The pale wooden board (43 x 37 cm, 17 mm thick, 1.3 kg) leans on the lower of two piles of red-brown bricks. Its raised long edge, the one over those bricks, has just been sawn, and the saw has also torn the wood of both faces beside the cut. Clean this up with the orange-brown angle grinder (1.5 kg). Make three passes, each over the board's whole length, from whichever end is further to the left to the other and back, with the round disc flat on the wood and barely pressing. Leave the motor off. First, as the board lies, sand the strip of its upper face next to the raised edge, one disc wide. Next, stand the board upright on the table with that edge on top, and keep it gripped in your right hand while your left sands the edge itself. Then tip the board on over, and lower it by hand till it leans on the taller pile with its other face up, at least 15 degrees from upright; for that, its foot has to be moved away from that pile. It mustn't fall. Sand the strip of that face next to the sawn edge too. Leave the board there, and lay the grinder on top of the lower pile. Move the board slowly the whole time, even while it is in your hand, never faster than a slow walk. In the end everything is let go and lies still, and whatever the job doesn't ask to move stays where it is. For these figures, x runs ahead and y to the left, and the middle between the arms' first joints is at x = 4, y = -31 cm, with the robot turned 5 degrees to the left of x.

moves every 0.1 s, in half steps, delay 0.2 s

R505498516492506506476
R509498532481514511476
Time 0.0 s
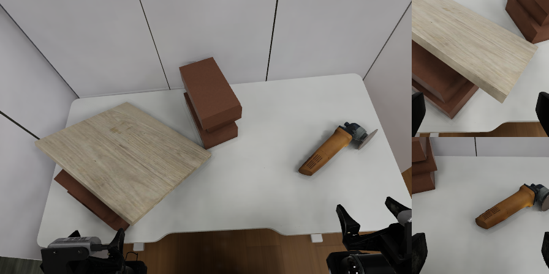C561 R572647283486549586599504513100 L427649270504559581600494499100

R514498551473520515487
R517494563471524517500
R519496571471526517500
R521500575469528515500
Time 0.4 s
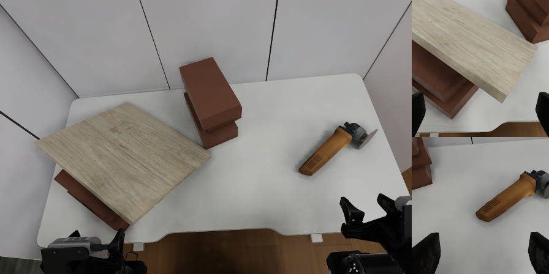C561 R572649287488559580599512506076 L427649270504559581600494499100

R522506579469530515500
R522510583467530513500
R524514587469532513500
R524518589469532513500
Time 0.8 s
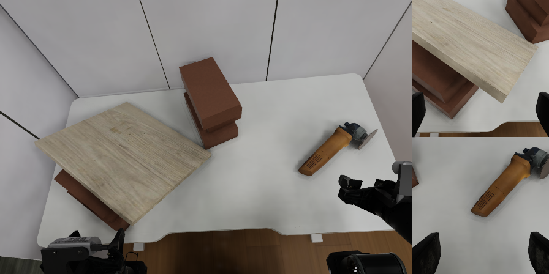C561 R574651297492572569598520490076 L427649270504559581600494499100

R519510565482522507500
R519514565482522507500
R521520569480524507500
R519518563482522505500
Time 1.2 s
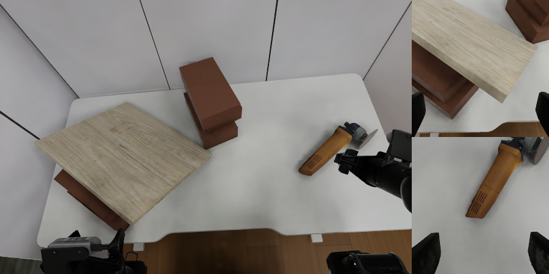C561 R577655309497584554592523469076 L427649270504559581600494499100

R519524565482522505500
R521532569478524505500
R519528563482522503500
R519534565480524503500
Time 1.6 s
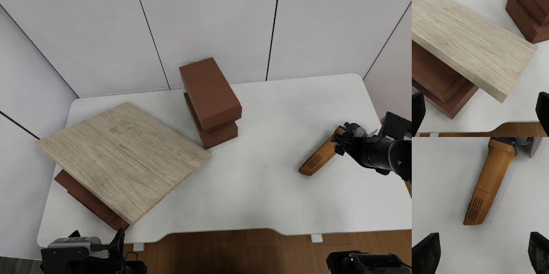C561 R579660319499590543587522455076 L427649270504559581600494499100

R521542565478524503500
R521540561478522503500
R521546557478524503500
R521552557476524503500
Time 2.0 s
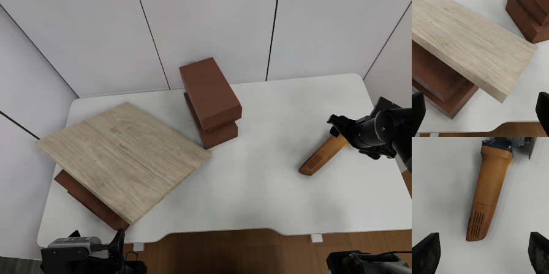C561 R582666330501595532579518442076 L427649270504559581600494499100

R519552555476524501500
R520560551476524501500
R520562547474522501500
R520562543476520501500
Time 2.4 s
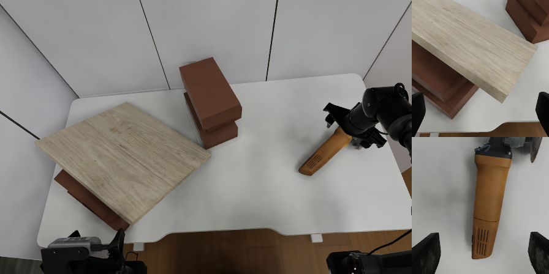C561 R584674339503598519571512431076 L427649270504559581600494499100

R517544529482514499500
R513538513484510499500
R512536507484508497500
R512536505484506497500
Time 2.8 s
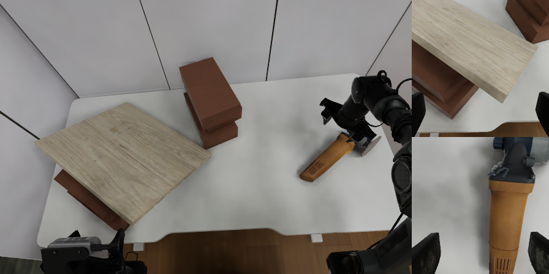C561 R585684346503600508564504423076 L427649270504559581600494499100

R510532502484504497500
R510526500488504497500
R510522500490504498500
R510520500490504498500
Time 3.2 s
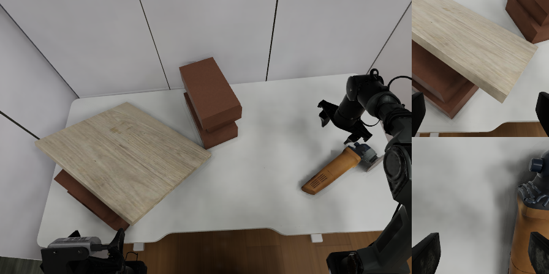C561 R586689347503600500562498421076 L427649270504559581600494499100

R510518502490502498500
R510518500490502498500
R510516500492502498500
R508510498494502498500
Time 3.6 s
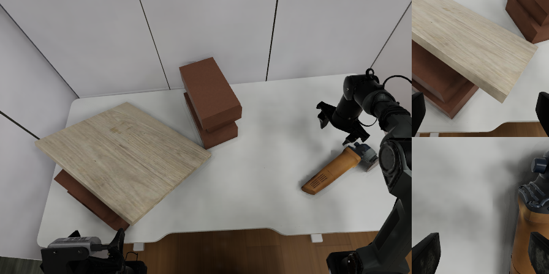C561 R586692347503600496560495420076 L427649270504559581600494499100

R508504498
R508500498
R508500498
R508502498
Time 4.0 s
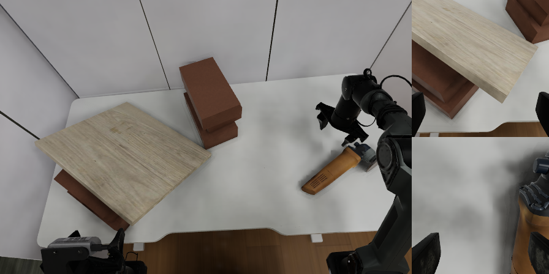C561 R586694348503600494560493420076 L427649270504559581600494499100

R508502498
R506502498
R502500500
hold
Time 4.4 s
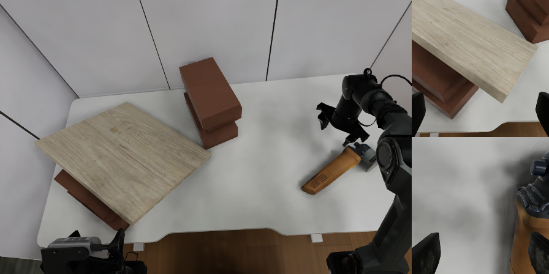C561 R587694347504600493560492420076 L427649270504559581600494499100

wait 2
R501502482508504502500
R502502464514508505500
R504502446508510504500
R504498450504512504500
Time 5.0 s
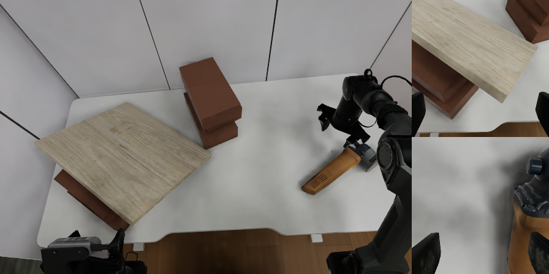C561 R588695345504600492559492420076 L427649270504559581600494499100

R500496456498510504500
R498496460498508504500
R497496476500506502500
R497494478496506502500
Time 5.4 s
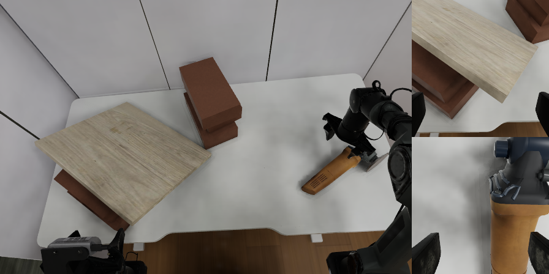C561 R589695337503600493555492417076 L427649270504559581600494499100

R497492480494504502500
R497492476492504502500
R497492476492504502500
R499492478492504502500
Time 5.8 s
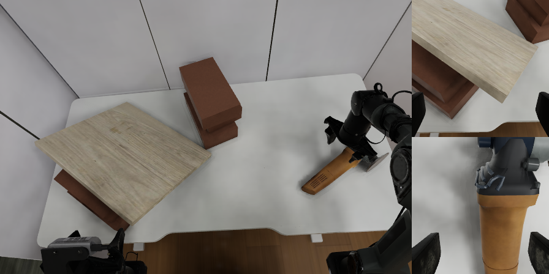C561 R589695334503599489553490416076 L427649270504559581600494499100

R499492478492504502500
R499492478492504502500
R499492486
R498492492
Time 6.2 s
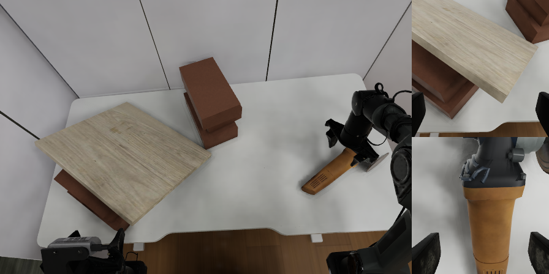C561 R589694330502599484552485416076 L427649270504559581600494499100

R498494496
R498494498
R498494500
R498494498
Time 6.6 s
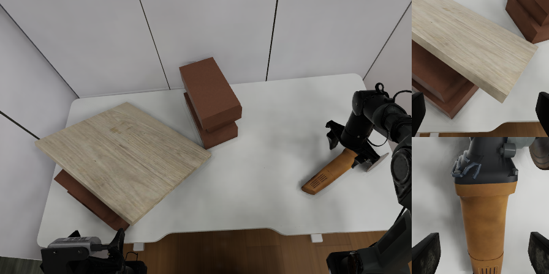C561 R589694329502598482551484416076 L427649270504559581600494499100

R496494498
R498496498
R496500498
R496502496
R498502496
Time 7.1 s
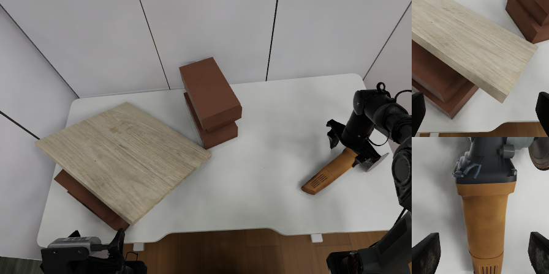C561 R589693329502599483551485416076 L427649270504559581600494499100

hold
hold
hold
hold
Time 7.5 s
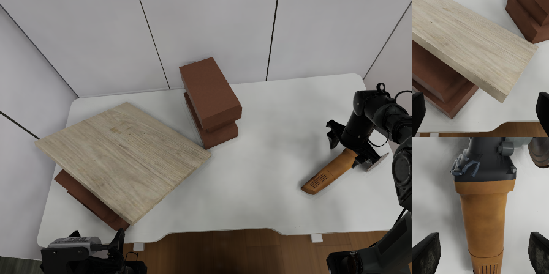C561 R589693329502598483551484415076 L427649270504559581600494499100

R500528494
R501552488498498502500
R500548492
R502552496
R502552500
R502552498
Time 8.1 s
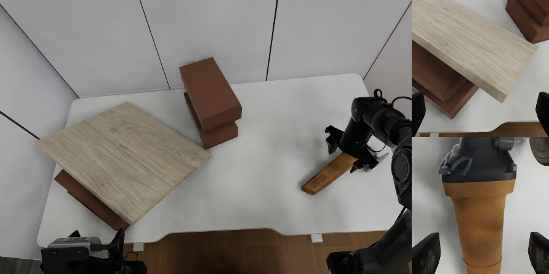C561 R589698327501598482551484415076 L427649270504559581600494499100

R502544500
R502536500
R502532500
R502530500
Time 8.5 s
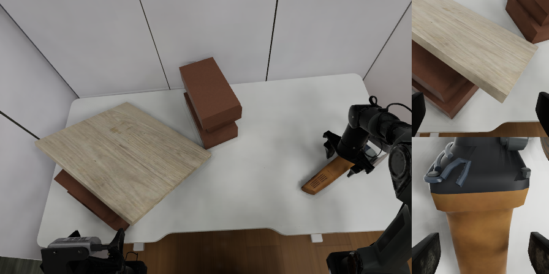C561 R589705326501598482551484415076 L427649270504559581600494499100

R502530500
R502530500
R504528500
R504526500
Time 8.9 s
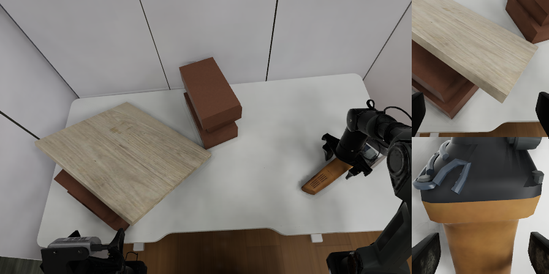C561 R589708325501598482551484416076 L427649270504559581600494499100

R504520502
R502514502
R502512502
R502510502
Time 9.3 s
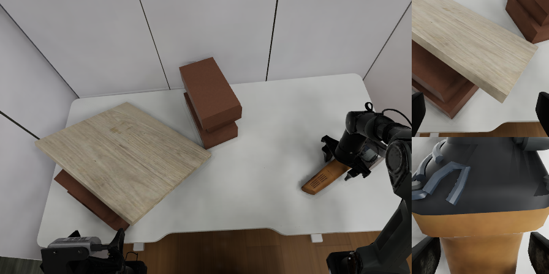C561 R589710325500598482551484415076 L427649270504559581600494499100

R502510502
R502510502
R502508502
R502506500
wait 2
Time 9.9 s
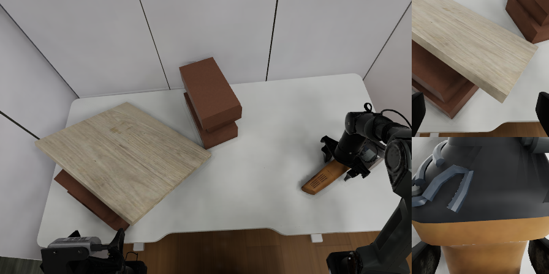C561 R589711325500598482551484415076 L427649270504559581600494499100

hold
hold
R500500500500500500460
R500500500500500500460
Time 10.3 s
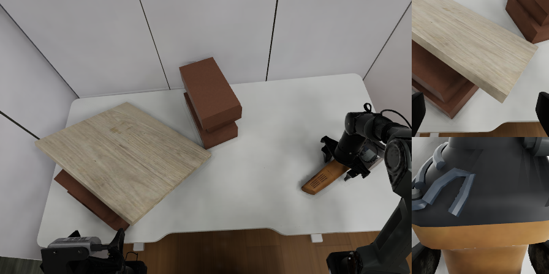C561 R589711325501598482551484416076 L427649270504559581600494499100

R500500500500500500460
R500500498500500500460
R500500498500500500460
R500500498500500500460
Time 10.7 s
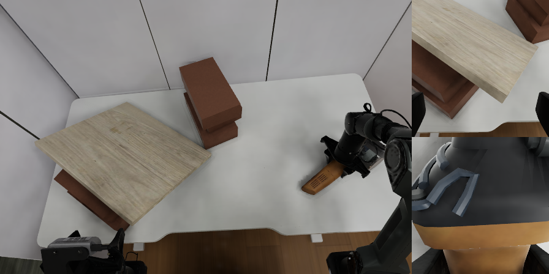C561 R589711325501598482551485416051 L427649270504559581600494499100

R502476506504500498490
R503450512508500498490
R499432522518502497490
R495412530528502493490
R484404547542502494490
R477404567556502493490
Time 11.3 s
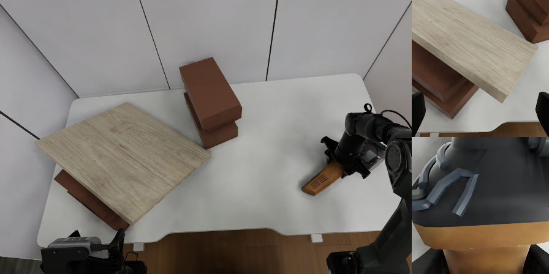C561 R589710324501599483551485415051 L427649270504559581600494500100

R468412579562500495490
R464416582566498495490
R462414582566496499490
R460410586568494499490
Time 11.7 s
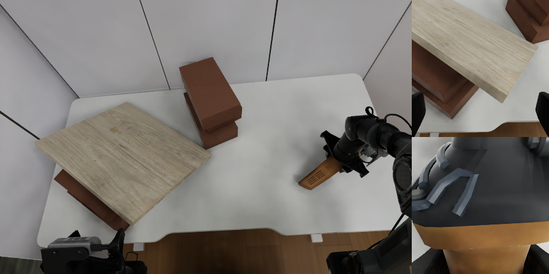C561 R586704328504600502550500413051 L427649270504559581600494500100

R456406590572492503490
R452400594574490505490
R446396594576488510490
R440392593578484512490
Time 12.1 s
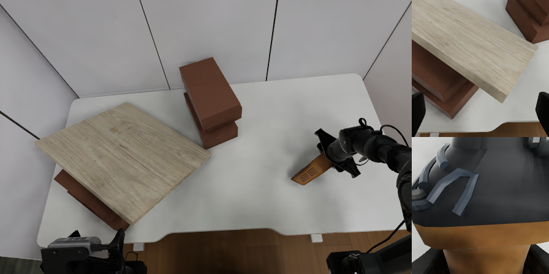C561 R580701332504597523552517416051 L427649270504559581600494499100

R434388591577480514490
R448394586566484511490
R444388585567482513490
R434384583569478519490
